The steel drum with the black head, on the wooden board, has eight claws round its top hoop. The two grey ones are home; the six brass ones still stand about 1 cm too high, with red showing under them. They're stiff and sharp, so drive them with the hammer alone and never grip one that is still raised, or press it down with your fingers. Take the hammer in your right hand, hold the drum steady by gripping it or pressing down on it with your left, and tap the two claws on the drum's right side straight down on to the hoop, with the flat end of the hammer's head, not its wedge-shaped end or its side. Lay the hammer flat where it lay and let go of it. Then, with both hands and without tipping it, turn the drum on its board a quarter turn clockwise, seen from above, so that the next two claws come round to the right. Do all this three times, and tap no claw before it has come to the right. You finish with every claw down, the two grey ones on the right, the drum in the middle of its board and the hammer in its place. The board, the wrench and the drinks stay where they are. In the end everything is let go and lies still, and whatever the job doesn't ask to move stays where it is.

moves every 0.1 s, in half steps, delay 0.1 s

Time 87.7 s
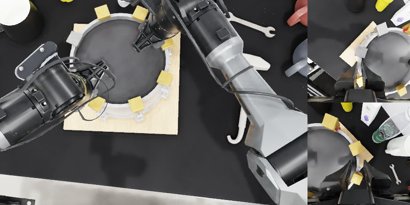C577 R499670327476594524574502568027 L467669294495596528575485565009

R498500502502500500495
hold
hold
hold
R498500502502502500478
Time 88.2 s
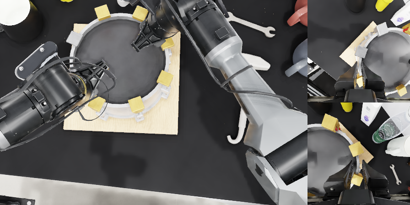C577 R499670327476594524574502568023 L467669294495596528575485565009

R500500502502500500478
R500500502502500500491
R500500502500500500494
R500500502500500500494
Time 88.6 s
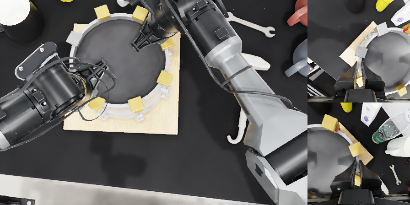C577 R499670327476594524574501567007 L467669294495596528575485565009

R500500500500500500494
R500494500502502500494 L498494502502504500492
R502488498502506502494 L498488504504506500492
R505488494500512500494 L495488508504512502492
R509490491500518500494 L491490511504518506492
R515490485498528500494 L487490517505526510492
R520490480496534498494 L484490523505532514492
R524490476496542498494 L483488532505540516492
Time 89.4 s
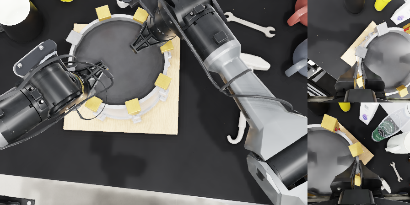C577 R500670325479594526579501561008 L465669294495596527580488559008

R528490474496548500494 L483488538505544516493
R530490471496552500494 L486488543505548516493
R530490471496552500494 L490488547505548514493
R528488470496552500494 L494488549503548512493
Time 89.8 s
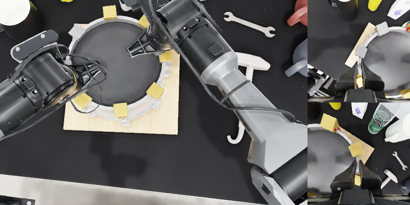C577 R501670321486595528590501543008 L460669298493596526591495542008

R528488470498552500494 L498486550503548510493
R527488466498552502494 L502486550503548508494
R527488466498552502494 L506486548502548504494
R525488464500550504494 L506488546502546502494
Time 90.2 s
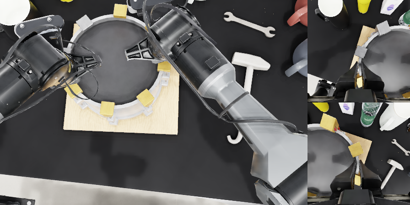C577 R503670316492595530598502520008 L458669304494596526598500519007

R521488462500550504494 L506488546502546502494
R515488461502550506494 L508488544504546502494
R511486461502548506494 L509488541506546502494
R507486461503548508494 L509488541506546502494
